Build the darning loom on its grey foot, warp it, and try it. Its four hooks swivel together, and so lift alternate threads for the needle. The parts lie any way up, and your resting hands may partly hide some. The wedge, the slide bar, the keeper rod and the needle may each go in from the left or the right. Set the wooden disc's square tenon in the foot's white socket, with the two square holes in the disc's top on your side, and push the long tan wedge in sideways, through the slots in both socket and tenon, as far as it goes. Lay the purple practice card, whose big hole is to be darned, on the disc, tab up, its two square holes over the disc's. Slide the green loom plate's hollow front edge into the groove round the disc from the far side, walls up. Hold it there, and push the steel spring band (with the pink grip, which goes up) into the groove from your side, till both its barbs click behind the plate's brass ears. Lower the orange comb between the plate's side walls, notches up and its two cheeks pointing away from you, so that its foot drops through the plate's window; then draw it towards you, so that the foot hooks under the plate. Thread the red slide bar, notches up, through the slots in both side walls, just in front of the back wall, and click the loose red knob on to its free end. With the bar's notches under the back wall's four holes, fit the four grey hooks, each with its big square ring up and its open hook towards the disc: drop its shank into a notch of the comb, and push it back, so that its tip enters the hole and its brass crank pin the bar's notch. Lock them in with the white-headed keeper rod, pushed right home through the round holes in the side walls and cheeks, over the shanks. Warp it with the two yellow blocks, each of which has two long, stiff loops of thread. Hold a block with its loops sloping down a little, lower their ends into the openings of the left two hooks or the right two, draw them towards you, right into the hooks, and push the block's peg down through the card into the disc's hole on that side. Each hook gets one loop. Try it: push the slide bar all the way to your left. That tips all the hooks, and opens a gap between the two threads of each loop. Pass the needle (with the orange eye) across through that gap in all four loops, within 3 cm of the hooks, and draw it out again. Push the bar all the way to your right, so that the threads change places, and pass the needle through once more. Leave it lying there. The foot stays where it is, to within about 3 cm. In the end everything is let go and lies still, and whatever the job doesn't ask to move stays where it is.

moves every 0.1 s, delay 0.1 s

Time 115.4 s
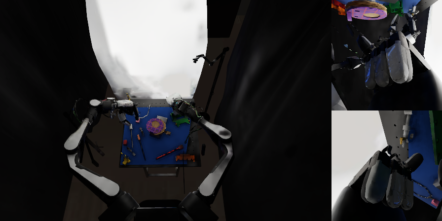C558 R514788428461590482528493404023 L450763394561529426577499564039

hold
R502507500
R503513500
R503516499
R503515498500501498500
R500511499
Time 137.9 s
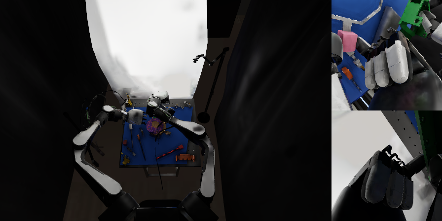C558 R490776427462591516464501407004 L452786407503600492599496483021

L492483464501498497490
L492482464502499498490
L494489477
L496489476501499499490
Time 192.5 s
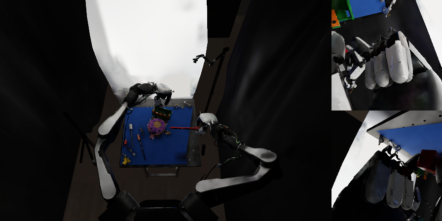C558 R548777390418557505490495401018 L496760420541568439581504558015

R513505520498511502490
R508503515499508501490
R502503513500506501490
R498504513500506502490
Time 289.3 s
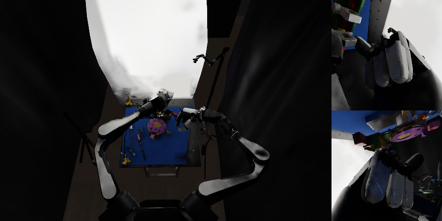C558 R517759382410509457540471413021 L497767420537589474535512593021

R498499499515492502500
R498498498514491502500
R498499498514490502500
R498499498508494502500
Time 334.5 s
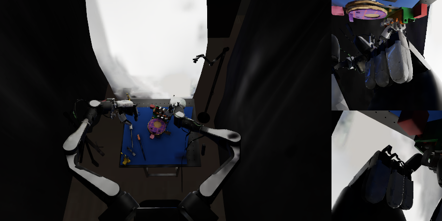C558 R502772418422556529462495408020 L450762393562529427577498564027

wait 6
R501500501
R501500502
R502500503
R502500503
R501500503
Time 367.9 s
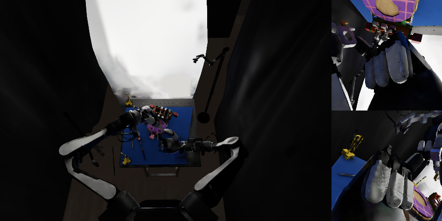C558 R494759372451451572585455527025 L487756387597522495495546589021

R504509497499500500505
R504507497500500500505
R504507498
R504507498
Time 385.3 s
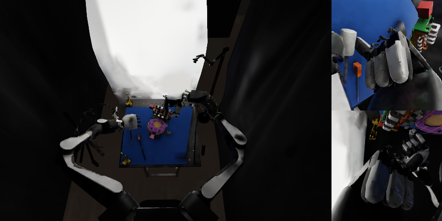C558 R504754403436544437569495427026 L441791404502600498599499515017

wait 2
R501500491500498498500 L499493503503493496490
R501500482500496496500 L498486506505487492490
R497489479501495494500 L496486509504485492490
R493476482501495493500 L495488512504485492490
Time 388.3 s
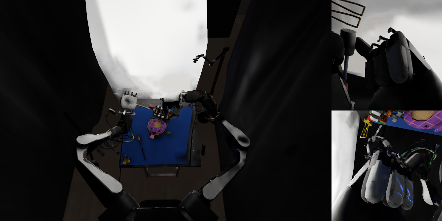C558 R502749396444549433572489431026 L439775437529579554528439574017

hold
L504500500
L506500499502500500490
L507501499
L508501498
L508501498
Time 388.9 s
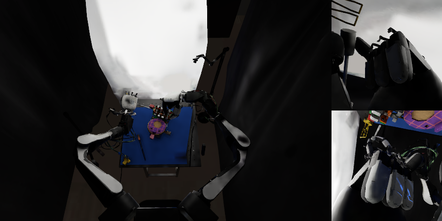C558 R502749396444549433572489431026 L441775437529578556528438573017

L507500498
L506500498
L504500499
L503501500
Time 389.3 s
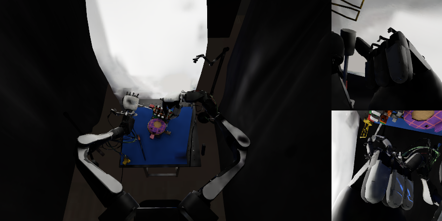C558 R502749396444549433572489431026 L442775436529578555528438573017

hold
hold
hold
hold
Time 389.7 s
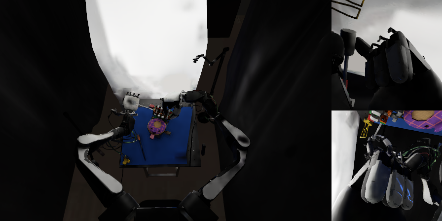C558 R502749396444549433572489432026 L443775436529578555528438573017

L503500499
L504499498
L506500497
L508501497
L508501497
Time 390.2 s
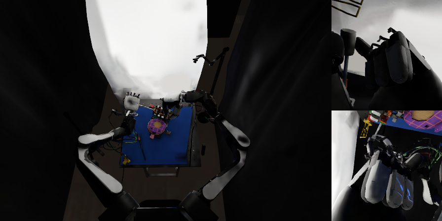C558 R502749396444549433572489432026 L444775436529578556528438573017

L509501497
L507500498
L506500498
L504500499
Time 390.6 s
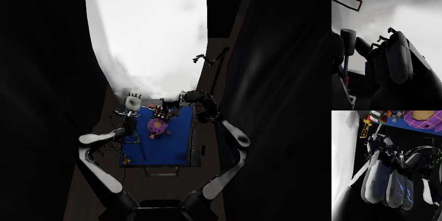C558 R502749396444549433572489432026 L446775435529578555528438573017

L503500499
hold
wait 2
L505499499
L510499497500501500490
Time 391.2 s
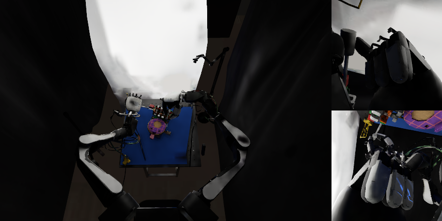C558 R502749396444549433572489432026 L447775435529578555528438573017

L515499496
L516500495
L516500495
L514500495
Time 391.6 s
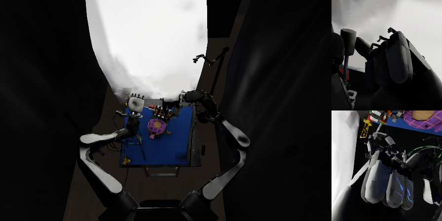C558 R502749396444549433572489432026 L451775433529578555529438573017

L511500497
L509500497
L508500497
L508500498
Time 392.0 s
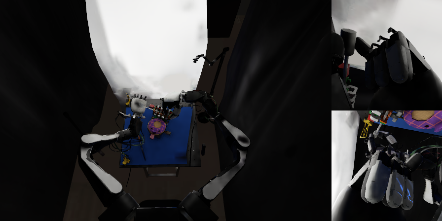C558 R502749396444549433572489432026 L455775432529578555529438573017

L508500498
L507500497
L506500498
L503500499
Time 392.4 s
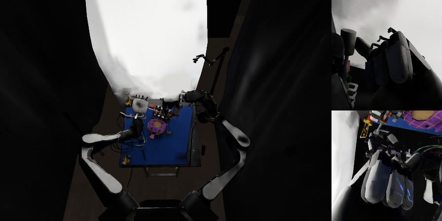C558 R502749396444549433572489432026 L457775431530578555529438573017

hold
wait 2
L506499498500501500490
L511499496
L516500495
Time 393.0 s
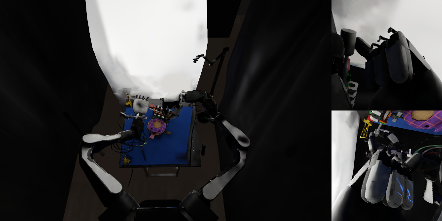C558 R502749396444549433572489432026 L458775430529578555529438573017

L520502494
L515502496
L513501496
L510500496
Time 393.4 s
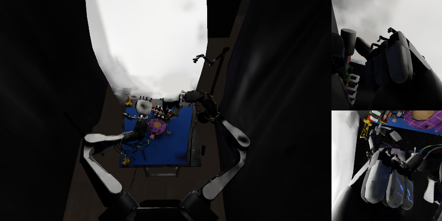C558 R502749396444549433572489432026 L463775428530578555529438573017

L511500496
L509500497
L508500498
L507500497
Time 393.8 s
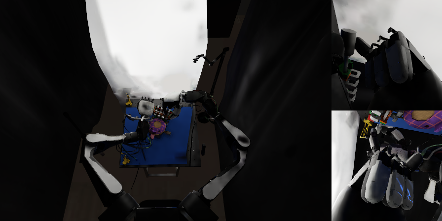C558 R502749396444549433572489432026 L466775427530578555529438573017

L507500497
L507500498
L507500499
L505500499
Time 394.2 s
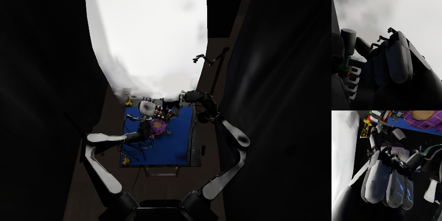C558 R502749396444549433572489432026 L468775426530578555529438573017

L503500499
hold
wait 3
L502501499
L504501498500501499490
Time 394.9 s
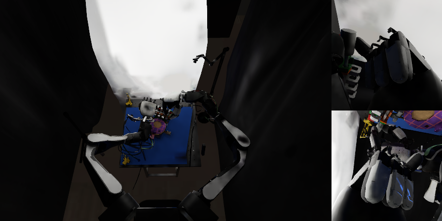C558 R502749396444549433572489432026 L469775426530578555529438573017

L506501498
L507501497
L507501497
L508501497
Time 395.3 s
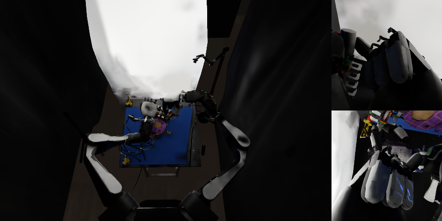C558 R502749396444549433572489432026 L471776425531578555529437572017

L507500498
L506501498
L504501498
L502501499
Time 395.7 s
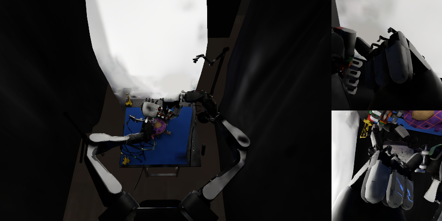C558 R502749396444549433572489432026 L472776425531578555529437572017

L502501499
L502501499
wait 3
L503501499
L504501498
L506501498
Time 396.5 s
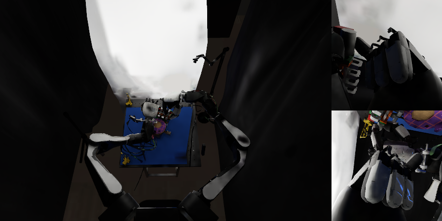C558 R502749396444549433572489432026 L473776424531578555529437572017

L506501498
L505501498
L504500499
L503500499
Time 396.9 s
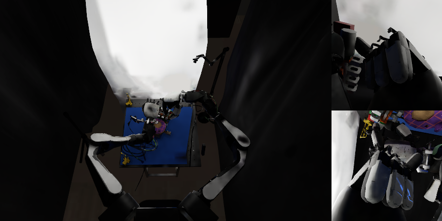C558 R502749396444549433572489432026 L474776424531578555529437572017

L503501499
L502501499
L502501499
L502501499
L503501499
L502501499
L502501500
L502500500
L502500500
L502501500
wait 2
L501500499500500500522
L500500499500500500522
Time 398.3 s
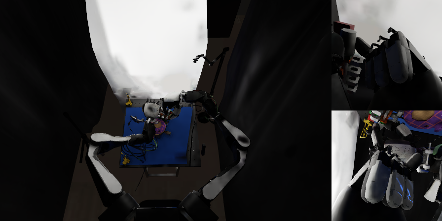C558 R502749396444549433572489432026 L474776424530578555529437572018

L501500500500500500517
L495499502501499500511
L493498502501498500507
L493498502501498500506
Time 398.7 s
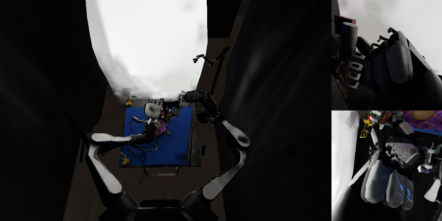C558 R502749396444549433572489432026 L476776423532578554529437572029

L494498502501498501505
L494499502500499501505
L496499501500499500505
L497499501
hold
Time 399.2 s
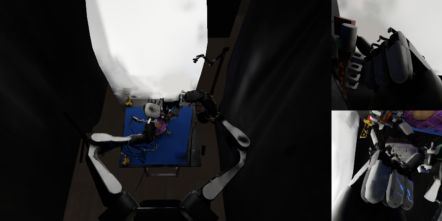C558 R502749396444549433572489432026 L476776423532578555529437572030

hold
R509509494497504504500 L499497498
R517518487495508508500 L497495496
R527522481493511509500 L496490494
R532520479492513508500 L495487492
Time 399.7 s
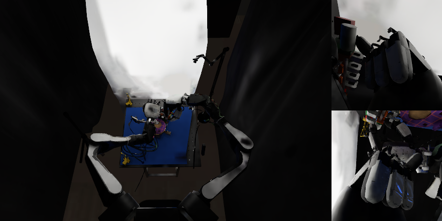C558 R505753392436541435568492427026 L475775422531578554529438573031

R530515479492513509500 L493482489
R528513480493513509500 L491478486
R523510483492513509500 L485473486497497495500
R519508487492512508500 L480469487494493490500
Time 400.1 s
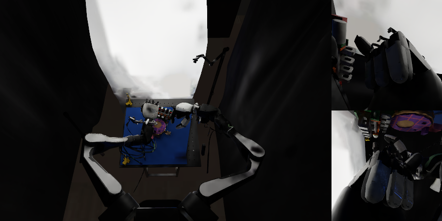C558 R513758384422526443557495418026 L472768417533578553527439574031

R512505492494508505500 L483475492496494491500
R507503495496504502500 L479478499496493490500
R503501498 L473482502493492488500
L466484509493491487500
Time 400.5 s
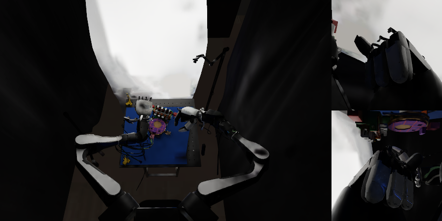C558 R516759382417519448552494415026 L465760415539578549511444582031

L462486515493490487500
L461495518492490488500
L462499521493490488500
L473501515496493492500
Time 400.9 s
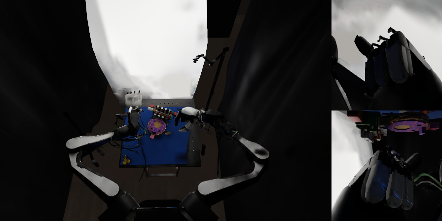C558 R516759382417519448552494415026 L452757422546576545491454588031

L475504516496494492500
L474510519494493490500
L477509517495494492500
L476512518495493492500
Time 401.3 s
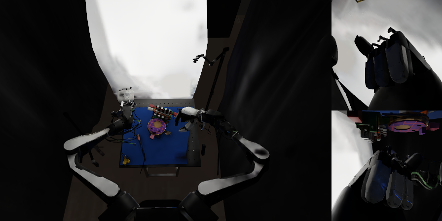C558 R516759382417519448552494415026 L442760428550574544478462590031

L477517519494493490500
L479516518495494492500
L480519518495494493500
L482524519494494491500
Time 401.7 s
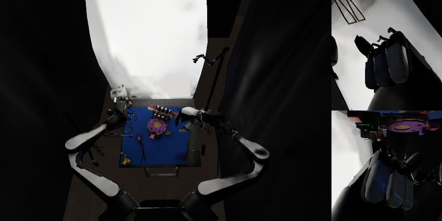C558 R516759382417519448552494415026 L434766435556571544466472590031

L484524517494495491500
L487526517494494492500
L489528517494494492500
L493527515495495492500
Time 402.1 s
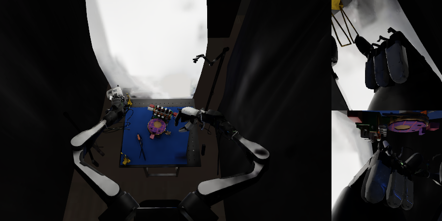C558 R516759382417519448552493415026 L428777441561567542455485588031

L497517510497497495500
L500515507498498496500
L502516506497497496500
L503517505497498496500
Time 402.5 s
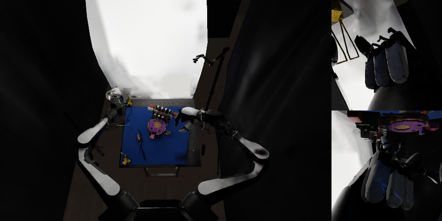C558 R516759382417519448552494415026 L427783444563564543450492586031

L504513505498498497500
L503511504498499497500
L503509504499499498500
L502508503499499498500
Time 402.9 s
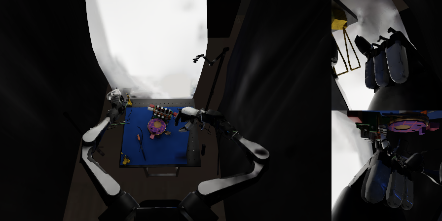C558 R516759382417519448552493415026 L428788446565563543448496585031

L502508503498499498500
L502508503
L502506503499499498500
L502504501
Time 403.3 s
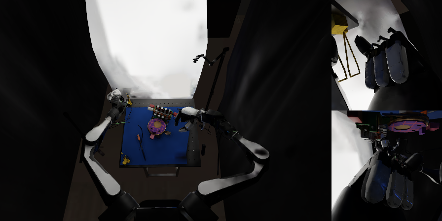C558 R516759382417519448552493415026 L428790447566562543446500584031

L502502500
L502501500
hold
L504508502
L506516503
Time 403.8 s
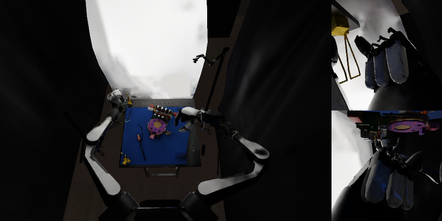C558 R516759382417519448552493415026 L428791447566562543445500584031

L507518503500501501500
L508516504
L506512503
L505510502
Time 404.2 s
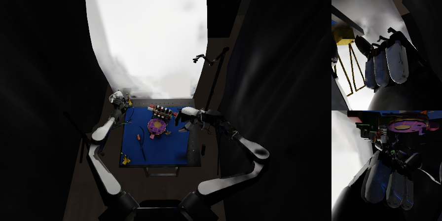C558 R516759382417519448552493415026 L430797448566562543446500584031

L504508502
L503507502
L503505500
L504505499
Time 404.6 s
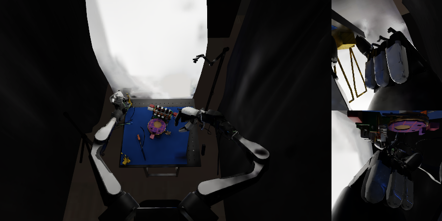C558 R516759382417519448552493415026 L430798449566562544445499584031

L504505498499501501468
L504505498499501501468
L504504498499501501480
L503504498499501501484
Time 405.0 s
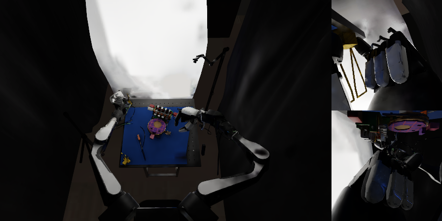C558 R516759382417519448552493415026 L430798449566561544445499584019

L503504498499501501484
L503503498499501500484
L503494498
L502485498
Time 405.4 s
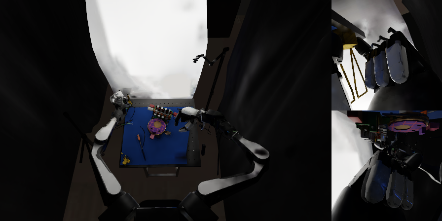C558 R516759382417519448552493415026 L430798449565563542446499584019

L501477500
L497471503502498498490
L492477504503497498490
L489486503502497499490
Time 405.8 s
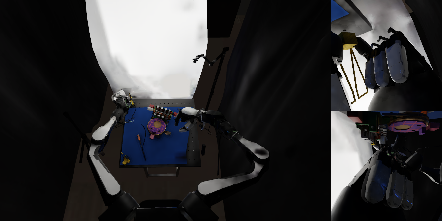C558 R516759382417519448552493415026 L434793448567563540448501585019

L490492503
L494493503
L495493503
L495493503
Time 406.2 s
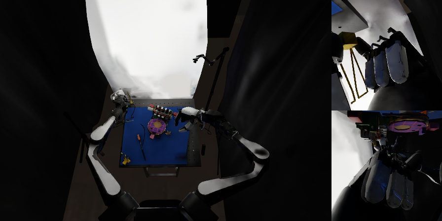C558 R516759382417519448552493415026 L433792448566563541447500585019

L495495502
L496497501
L498498501
hold
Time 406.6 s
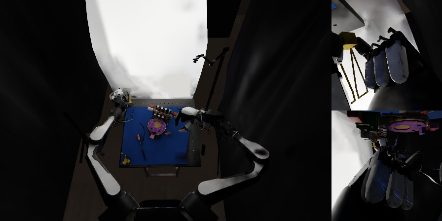C558 R516759382417519448552493415026 L431791448566563542446500584019

hold
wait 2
R512503498500502500500 L512491499501502499490
R525505497500504500500 L524482499502504498490
R535507496500507499500 L532476499502506497490
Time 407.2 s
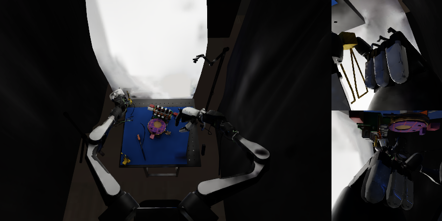C558 R520760381416519450550494414026 L434788448567561542447500585019

R527505497500505499500 L523483498501504498490
R527497498499506500500 L523484498503506497490
R530491500499508500500 L524481498504508497490
R536489502500510499500 L527478498504509496490
